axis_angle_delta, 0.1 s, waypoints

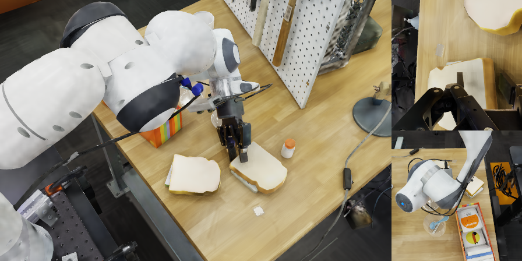R 576 -68 32, -33 -72 -62, -6 66 -74, 49. Camera 147 -454 944, 35 47 -81, 81 -59 0

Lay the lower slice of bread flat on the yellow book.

position: -0.1 -0.1 0.3; rotation: 0.30 -0.39 0.87 0.8; gripper: 4.8
